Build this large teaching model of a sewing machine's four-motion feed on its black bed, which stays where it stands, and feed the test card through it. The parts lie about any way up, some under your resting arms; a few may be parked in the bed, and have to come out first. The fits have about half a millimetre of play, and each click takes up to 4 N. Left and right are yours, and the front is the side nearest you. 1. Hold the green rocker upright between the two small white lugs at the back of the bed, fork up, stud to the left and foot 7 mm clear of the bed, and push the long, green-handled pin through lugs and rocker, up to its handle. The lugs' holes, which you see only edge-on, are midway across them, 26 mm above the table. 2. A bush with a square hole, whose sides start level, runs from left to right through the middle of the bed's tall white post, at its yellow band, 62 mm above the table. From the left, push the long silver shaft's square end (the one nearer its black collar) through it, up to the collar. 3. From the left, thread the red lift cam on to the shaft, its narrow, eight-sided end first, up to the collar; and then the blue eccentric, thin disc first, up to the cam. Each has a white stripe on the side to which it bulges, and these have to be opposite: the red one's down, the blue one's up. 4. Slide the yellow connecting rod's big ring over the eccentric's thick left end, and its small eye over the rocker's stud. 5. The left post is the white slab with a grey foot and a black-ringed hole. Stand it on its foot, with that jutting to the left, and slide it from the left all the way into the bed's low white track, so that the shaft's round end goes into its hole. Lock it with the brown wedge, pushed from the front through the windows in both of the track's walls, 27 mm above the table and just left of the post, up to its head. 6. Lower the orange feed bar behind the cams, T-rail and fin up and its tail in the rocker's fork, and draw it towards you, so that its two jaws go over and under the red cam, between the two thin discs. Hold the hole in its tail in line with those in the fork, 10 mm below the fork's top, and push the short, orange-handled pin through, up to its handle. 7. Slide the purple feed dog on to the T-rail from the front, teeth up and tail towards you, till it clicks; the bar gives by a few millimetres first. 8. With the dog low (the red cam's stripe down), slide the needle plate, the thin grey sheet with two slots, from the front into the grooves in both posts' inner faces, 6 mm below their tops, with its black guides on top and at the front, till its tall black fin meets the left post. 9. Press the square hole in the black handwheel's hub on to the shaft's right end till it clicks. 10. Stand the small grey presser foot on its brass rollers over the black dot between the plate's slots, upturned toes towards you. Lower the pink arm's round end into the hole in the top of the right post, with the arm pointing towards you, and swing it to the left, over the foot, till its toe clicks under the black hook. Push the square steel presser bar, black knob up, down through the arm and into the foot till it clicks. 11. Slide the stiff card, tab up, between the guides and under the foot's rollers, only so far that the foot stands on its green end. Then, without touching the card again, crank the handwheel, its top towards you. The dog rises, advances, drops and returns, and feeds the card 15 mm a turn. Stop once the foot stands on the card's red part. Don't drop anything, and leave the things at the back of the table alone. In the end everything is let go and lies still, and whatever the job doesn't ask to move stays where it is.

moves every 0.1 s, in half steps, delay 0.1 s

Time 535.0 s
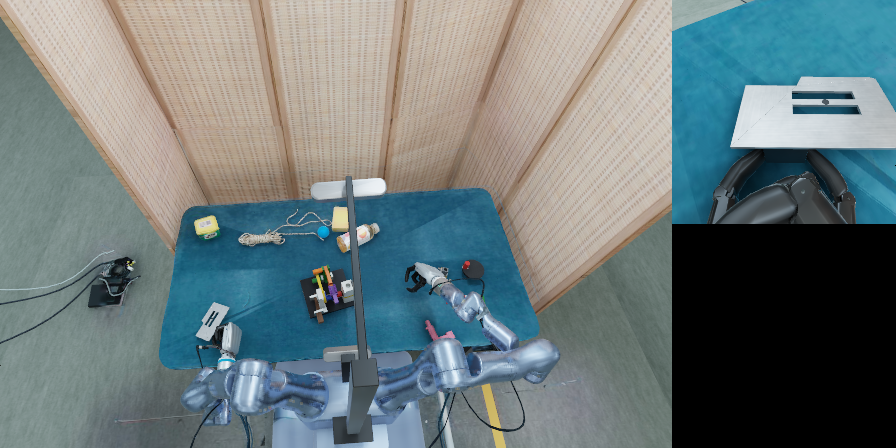C557 R556819392414548482496528596028e619748314 L388848357440576526540500592034e408774300

R443526513462498510500
R442524514464498509500
R441524512464498509500
R441524512462498510500
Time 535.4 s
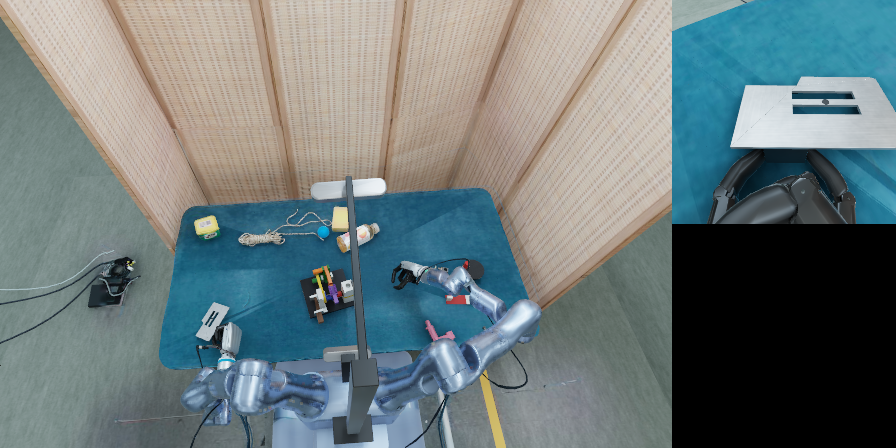C557 R547824395413539471493549587028e614743333 L388848357440576526540500592034e408774300

R436524513461500512500
R431522511461502512500
R432522510461500512500
R439518509465498510500
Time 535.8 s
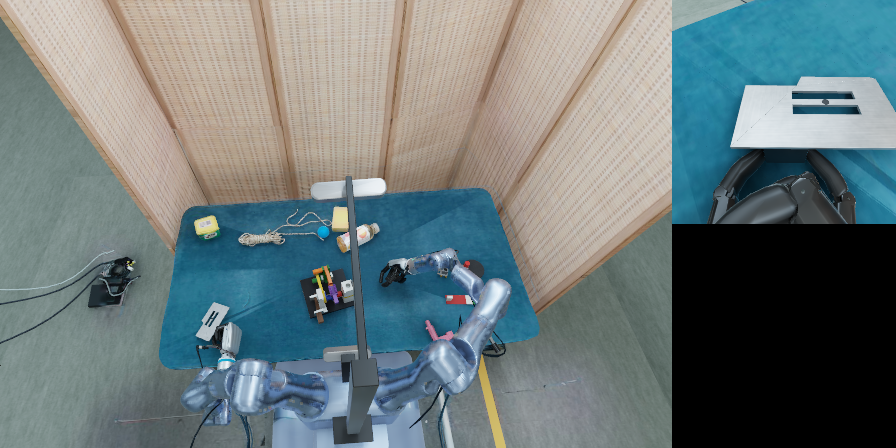C557 R537830398411525462489569571028e600746348 L388848357440576526540500592034e408774300

R454510503475500509500
R458504494485500506500
R467506493490502503500
R468506492492500502500
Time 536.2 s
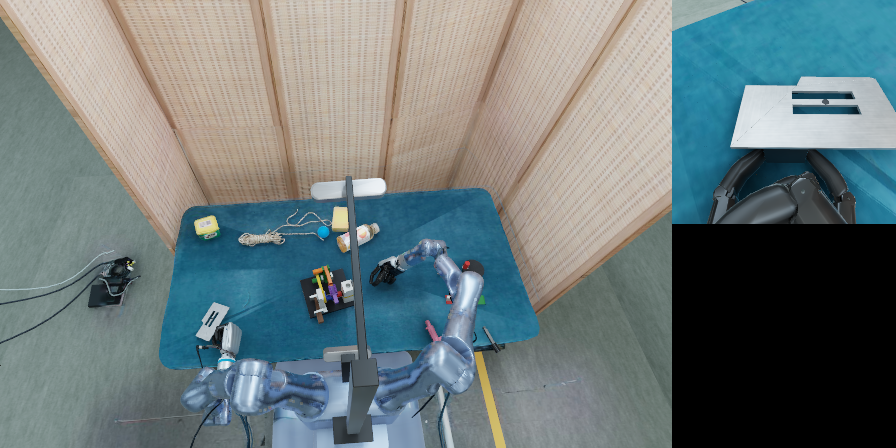C557 R527833399410514459485579559028e585751356 L388848357440576526540500592034e408774300

R476504495494500501500
R479502496
R482502496497500502500
R485504497
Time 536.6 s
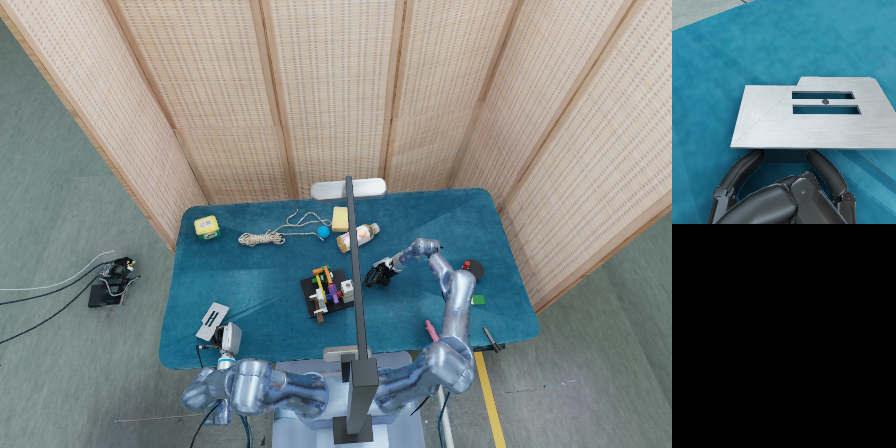C557 R524833398410513458485581557028e581752357 L388848357440576526540500592034e408774300

R484504495497500502500
R482502496495500503500
R487502498
R492500498
